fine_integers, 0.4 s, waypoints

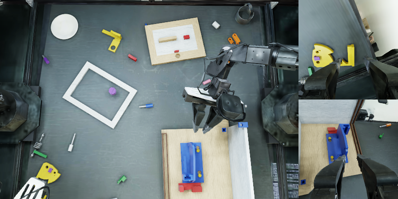R -62 -135 172, -80 23 -55, 12 97 23, 18. L -267 334 69, -5 3 -100, -92 39 6, 41. Camera -122 3 857, 20 0 -98, 1 -100 0
-6195,-13517,17174,-39,-21676,-3235,1801,-26746,33382,6918,17219,-26012,-854,4104

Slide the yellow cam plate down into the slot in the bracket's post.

-6197,-13516,17176,-53,-21683,-3234,1820,-27157,33522,2175,17000,-26204,-661,4134
